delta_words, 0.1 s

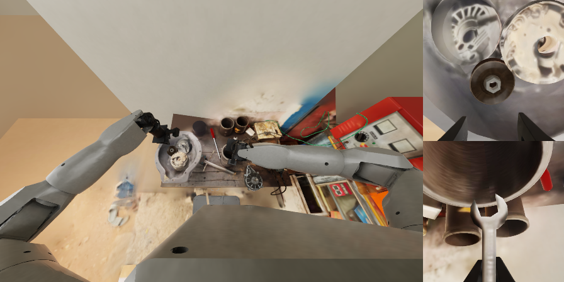R 134 641 291, 3 84 54, -97 -10 21, 10. L -252 629 305, 17 99 0, 0 0 -100, 35. Base. Camera 908, 0 90 44, 100 0 0

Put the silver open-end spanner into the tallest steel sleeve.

R left 4 up 2 tipaway 2 tipright 1 close 10 L right 0 close 1 B500500500
